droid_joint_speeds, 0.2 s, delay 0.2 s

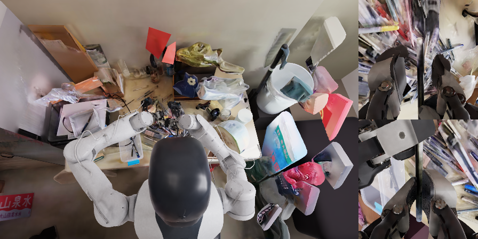R joints -48 -74 49 -97 -22 42 62, 452 53 159, 31 64 -71, 12 -76 -64, 6. L joints -2 -50 13 -96 -58 34 -7, 510 70 157, 45 -43 -78, 13 -84 53, 26. Camera 55 -13 1265, 35 -2 -94, -7 -100 -1

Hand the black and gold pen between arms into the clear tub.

[0.00, -0.01, 0.00, 0.00, 0.00, 0.00, 0.01, 1.00, 0.00, 0.00, 0.00, 0.00, 0.00, 0.00, 0.00, 0.78]
